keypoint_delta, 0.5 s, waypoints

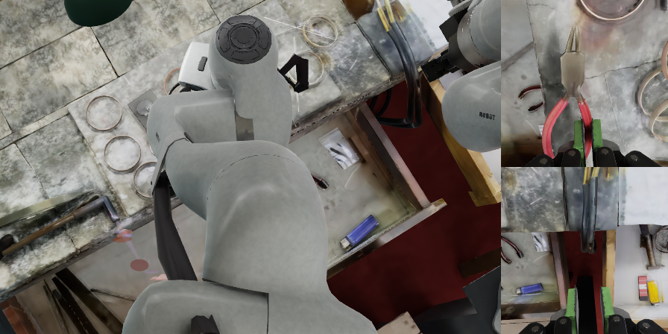R 300 1146 432, -9 98 15, 87 0 49, 24. L -15 1233 377, -2 100 2, -48 -3 87, 9. Camera 1275, 0 97 23, 100 0 0

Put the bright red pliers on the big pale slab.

R500500501503501502495501498 L497496518511501488501499504
